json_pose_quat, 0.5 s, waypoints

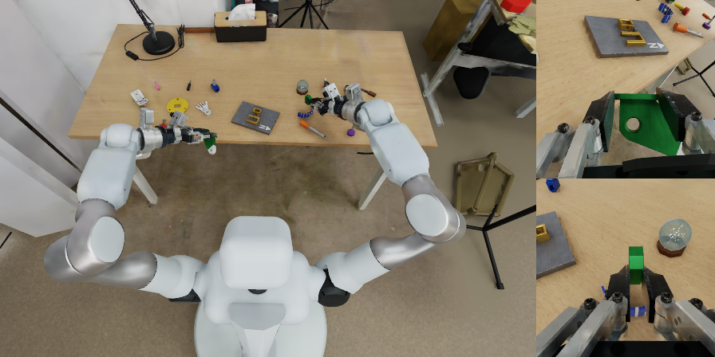R 640 -183 70, 67 55 -50, 64 -77 -1, 12. L 486 177 72, 48 -72 -50, -64 -68 36, 40. Camera -131 -18 877, 48 -1 -88, 0 -100 1
{"right": {"position": [0.640, -0.183, 0.070], "rotation": [0.171, -0.815, -0.291, -0.470], "gripper": 0.012}, "left": {"position": [0.486, 0.177, 0.072], "rotation": [0.325, 0.834, -0.235, 0.378], "gripper": 0.040}}

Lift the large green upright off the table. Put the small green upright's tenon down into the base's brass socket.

{"right": {"position": [0.630, -0.006, 0.083], "rotation": [0.270, -0.730, -0.467, -0.421], "gripper": 0.000}, "left": {"position": [0.485, 0.177, 0.072], "rotation": [0.325, 0.834, -0.236, 0.378], "gripper": 0.028}}
